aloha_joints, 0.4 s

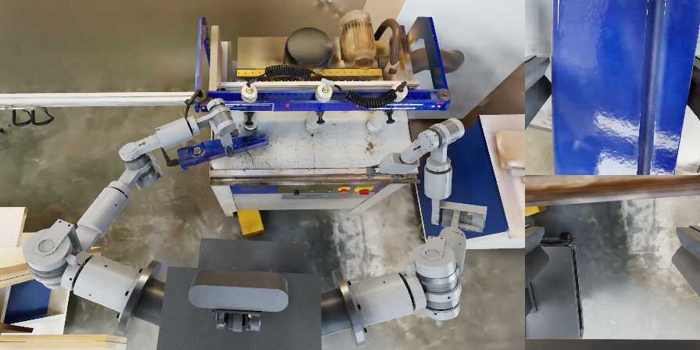R joints 130 -52 -82 -100 52 138 28, 397 -470 132, 0 1 -100, 0 -100 -1, 74. L joints 21 90 -28 -50 -60 87 9, 538 126 16, 2 -3 -100, -94 -33 -1, 74. Camera 11 -28 1279, 31 0 -95, 5 -100 2
[0.363, 1.566, -0.484, -0.881, -1.049, 1.515, 0.163, 1.00, 2.261, -0.904, -1.439, -1.747, 0.913, 2.412, 0.496, 1.00]

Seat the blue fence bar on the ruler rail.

[0.375, 1.554, -0.487, -0.894, -1.049, 1.512, 0.165, 0.99, 2.261, -0.904, -1.439, -1.747, 0.913, 2.412, 0.496, 1.00]
